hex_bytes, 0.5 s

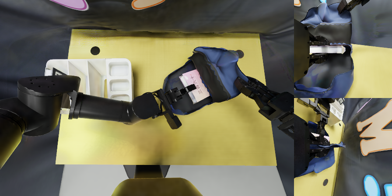R 348 428 132, -42 49 76, 90 15 40, 10. L 229 594 140, 83 38 39, -35 92 -16, 28. Camera 700, 2 99 15, 100 -2 0

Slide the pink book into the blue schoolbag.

800800800800800800F6880287C85F6D47F180388A
